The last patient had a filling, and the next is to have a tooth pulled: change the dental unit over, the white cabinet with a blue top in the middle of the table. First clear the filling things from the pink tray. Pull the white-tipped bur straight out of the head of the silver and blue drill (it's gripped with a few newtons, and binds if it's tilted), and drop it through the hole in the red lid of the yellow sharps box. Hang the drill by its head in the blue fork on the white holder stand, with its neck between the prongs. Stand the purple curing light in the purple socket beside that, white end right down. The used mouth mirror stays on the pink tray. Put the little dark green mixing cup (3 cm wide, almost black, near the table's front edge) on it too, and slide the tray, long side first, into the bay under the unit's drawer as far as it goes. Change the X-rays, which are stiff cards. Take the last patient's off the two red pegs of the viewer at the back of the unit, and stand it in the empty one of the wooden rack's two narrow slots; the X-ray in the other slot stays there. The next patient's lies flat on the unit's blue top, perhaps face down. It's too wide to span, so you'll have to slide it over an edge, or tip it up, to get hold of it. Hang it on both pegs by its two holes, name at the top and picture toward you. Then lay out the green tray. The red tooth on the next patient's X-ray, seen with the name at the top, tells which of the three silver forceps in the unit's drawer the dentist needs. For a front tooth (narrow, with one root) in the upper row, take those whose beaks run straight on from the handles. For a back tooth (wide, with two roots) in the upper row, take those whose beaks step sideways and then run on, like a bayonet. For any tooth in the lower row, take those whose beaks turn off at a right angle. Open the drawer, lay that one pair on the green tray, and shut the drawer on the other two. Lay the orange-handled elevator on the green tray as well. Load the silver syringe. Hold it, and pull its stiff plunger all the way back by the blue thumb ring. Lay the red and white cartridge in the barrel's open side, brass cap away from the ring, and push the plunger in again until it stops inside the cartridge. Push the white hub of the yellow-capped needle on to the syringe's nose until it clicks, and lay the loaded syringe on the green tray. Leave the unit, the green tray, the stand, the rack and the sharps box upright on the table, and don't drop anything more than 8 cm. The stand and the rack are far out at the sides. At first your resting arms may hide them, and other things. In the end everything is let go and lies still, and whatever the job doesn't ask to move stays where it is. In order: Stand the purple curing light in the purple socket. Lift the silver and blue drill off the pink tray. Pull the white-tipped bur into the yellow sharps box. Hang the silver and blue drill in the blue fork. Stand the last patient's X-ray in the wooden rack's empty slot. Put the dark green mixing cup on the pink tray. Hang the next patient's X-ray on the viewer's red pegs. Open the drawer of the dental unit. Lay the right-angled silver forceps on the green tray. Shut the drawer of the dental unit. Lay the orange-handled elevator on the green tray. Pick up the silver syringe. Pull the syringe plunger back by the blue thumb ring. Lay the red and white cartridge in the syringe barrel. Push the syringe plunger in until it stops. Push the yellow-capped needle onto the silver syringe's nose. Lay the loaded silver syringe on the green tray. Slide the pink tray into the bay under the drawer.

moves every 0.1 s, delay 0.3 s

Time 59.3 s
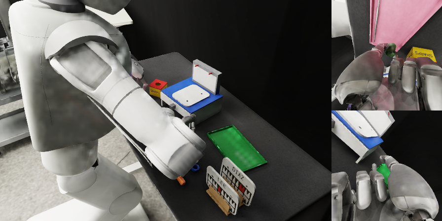C539 R526683454542506590502400506023e503612352 L462691520502599485596503529026e365609536

L501519499
L501516499
L500509500e506501502
Le504497504
L501499503
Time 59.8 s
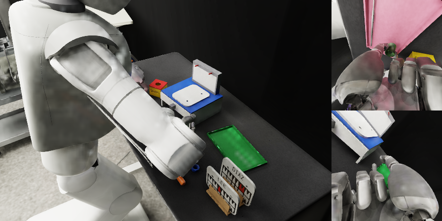C539 R526683454542506590502400506023e503612352 L462698520502599486596503529026e366612535

hold
hold
L500500500501500501524
L500500500500500501524
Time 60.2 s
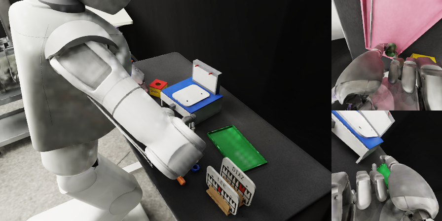C539 R526683454542506590502400506023e503612352 L462699520502599486596503529026e367612535

L500500499500500500516
hold
hold
hold
hold
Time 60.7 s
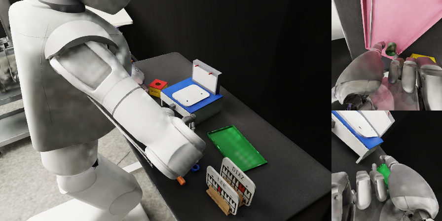C539 R526683454542506590502400506023e503612352 L462700520501599486596503529043e367612535

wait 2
L500487500
L500473500
L517468500499497497500
L535467498498493494500
L548468494496490493520
L555471493494489493520e525523496
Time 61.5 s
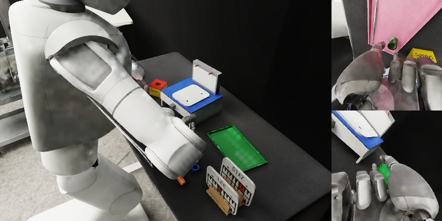C539 R526683454542506590502400506023e503612352 L464692520502599486595502530043e367610537

L559476492491489493509e534526494
L561479492489488494500
L557486489488488496500
L554491489489490498500
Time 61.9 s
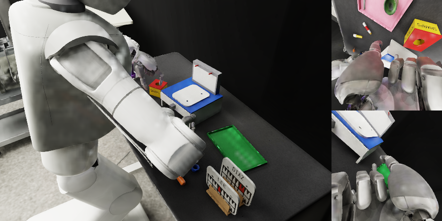C539 R526683454542506590502400506023e503612352 L485679518514597480590496544062e375617535

L540495492492493500500
L527496494494495500500
L513498497496498500500
L503499498
